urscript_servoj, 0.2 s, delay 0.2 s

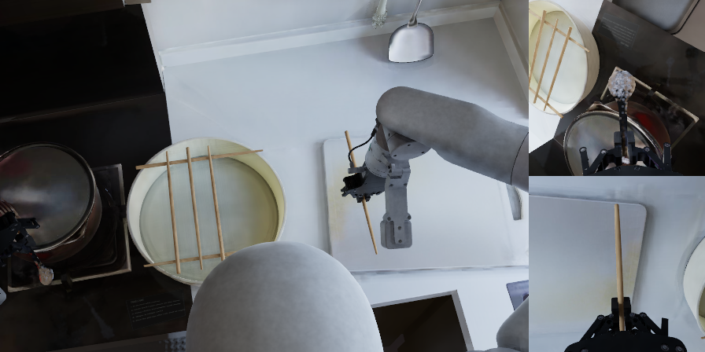R joints 110 51 -122 -105 -8 -39 60, 382 -200 132, 1 8 -100, -1 100 8, 5. L joints -131 84 134 -92 -17 -57 -72, 352 363 209, 8 -47 -88, -48 76 -45, 7. Camera -37 40 1196, 41 -6 -91, -15 -99 0
servoj([1.9112, 0.8987, -2.1284, -1.8278, -0.1471, -0.6819, 1.0452]) # right
rq_move(236) # right
servoj([-2.2914, 1.4677, 2.3443, -1.6133, -0.2897, -0.9926, -1.2491]) # left
rq_move(230) # left

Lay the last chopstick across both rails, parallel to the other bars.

servoj([1.8596, 0.7308, -2.0724, -1.7805, -0.0744, -0.5634, 1.0391]) # right
rq_move(255) # right
rq_move(255) # left
